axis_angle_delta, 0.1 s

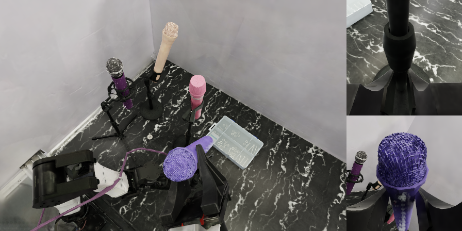R 259 45 499, 45 80 41, 64 -60 48, 37. L 311 26 73, 57 -79 -22, -81 -59 4, 14. Camera 149 -3 853, 39 29 -87, 61 -79 0

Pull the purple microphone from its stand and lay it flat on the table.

right position: -0.1 0.0 -0.5; rotation: -0.91 -0.31 0.27 0.9; gripper: 0.0
left position: -3.7 -3.3 2.6; rotation: -0.34 -0.48 -0.81 8.5; gripper: 0.0
